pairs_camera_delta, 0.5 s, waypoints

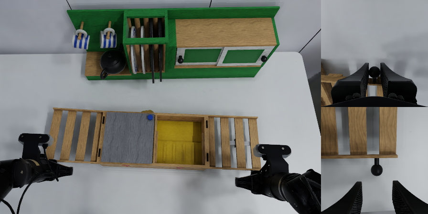R 262 193 661, 1 17 99, 100 4 -2, 33. L -310 175 714, 1 19 98, -100 -4 2, 18. Camera 799, 0 -35 -94

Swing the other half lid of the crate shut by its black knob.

R: position x=+0 y=+0 z=+0 grip=+1 | L: position x=+61 y=-34 z=-105 rotation rx=+0.4 ry=+0.3 rz=+0.0 grip=-6
